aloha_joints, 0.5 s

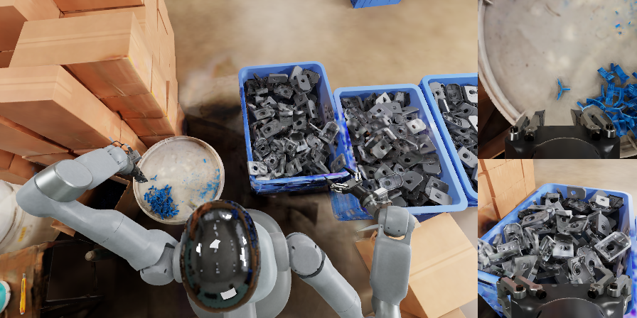R joints -132 50 112 122 53 -34 -52, 302 -454 216, 76 33 -57, 39 -92 0, 97. L joints 93 59 -9 -105 -85 11 32, 366 443 62, 1 0 -100, -81 -58 -1, 40. Camera 50 -33 1153, 34 -1 -94, -5 -100 -1
[1.626, 1.031, -0.160, -1.826, -1.487, 0.198, 0.557, 0.41, -2.306, 0.880, 1.955, 2.126, 0.920, -0.591, -0.909, 1.00]

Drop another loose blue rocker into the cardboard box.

[1.661, 1.057, -0.228, -1.854, -1.518, 0.230, 0.524, 0.41, -2.306, 0.880, 1.955, 2.126, 0.920, -0.591, -0.909, 1.00]
